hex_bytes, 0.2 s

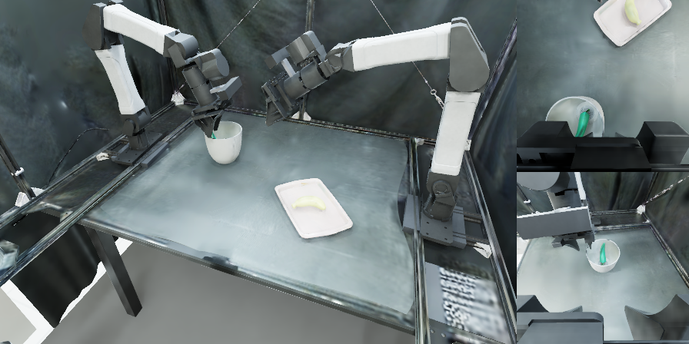R 48 400 801, -68 63 36, 47 0 88, 73. L -146 460 833, 38 92 -7, -35 7 -93, 38. Camera 599, 0 60 80, 100 0 0

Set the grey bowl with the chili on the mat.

8197F87F180080C8000027FF7FB8037FE7FA7F7753
